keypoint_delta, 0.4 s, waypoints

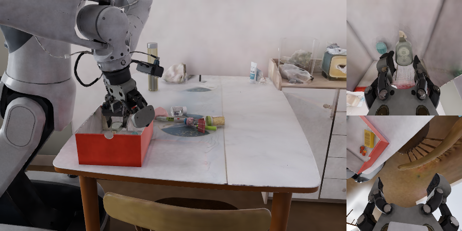R -102 309 782, 19 96 18, 69 0 -73, 119. L -201 464 1128, 0 100 0, -100 0 8, 47. Camera 512, 0 36 93, 100 0 0

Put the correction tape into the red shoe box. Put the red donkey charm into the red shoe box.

R500500500498501503504501496 L498516500545500496455500504
